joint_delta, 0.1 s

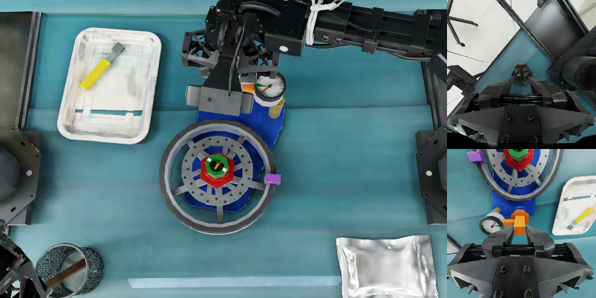R joints -17 27 -19 0 81 -99, 150 -2 145, 1 2 -100, 15 99 2, 26. L joints -36 -17 31 -17 79 101, -195 297 186, -19 20 -96, 71 70 0, 37. Camera -163 5 775, 28 1 -96, 0 -100 -1

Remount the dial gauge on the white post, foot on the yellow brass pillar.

R499501505501493501474 L500500500500500500501
